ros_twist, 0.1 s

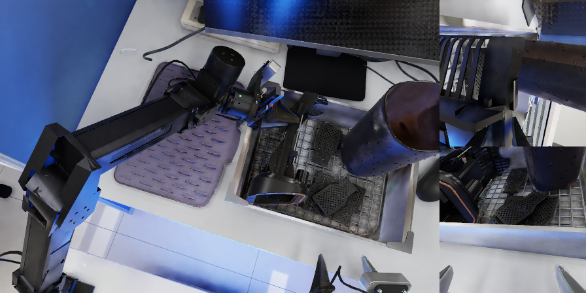R 213 -223 87, 86 33 -40, 25 -93 -25, 88. L 451 -59 115, 11 -92 -36, 8 -36 93, 17. Camera 165 -1 771, 28 9 -96, 29 -96 -1

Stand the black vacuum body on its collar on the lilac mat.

right_twist: {linear: {x: 0.000, y: 0.000, z: 0.000}, angular: {x: 0.00, y: 0.00, z: 0.00}}
right_gripper: {position: 0.088}
left_twist: {linear: {x: 0.014, y: 0.002, z: 0.128}, angular: {x: 0.00, y: 0.00, z: 0.00}}
left_gripper: {position: 0.000}
